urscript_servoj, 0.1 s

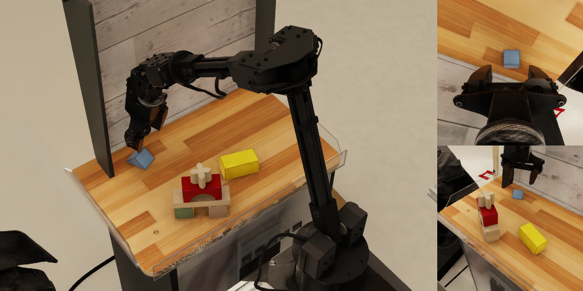R joints 8 19 15 5 45 -18, 364 57 74, 18 8 -98, -37 93 0, 49. Camera -355 455 966, 53 -40 -75, -62 -79 -1
servoj([0.1335, 0.3391, 0.2563, 0.0792, 0.7902, -0.3115])
rq_move(13)

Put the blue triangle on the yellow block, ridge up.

servoj([0.1415, 0.3780, 0.2303, 0.0906, 0.7663, -0.3247])
rq_move(7)
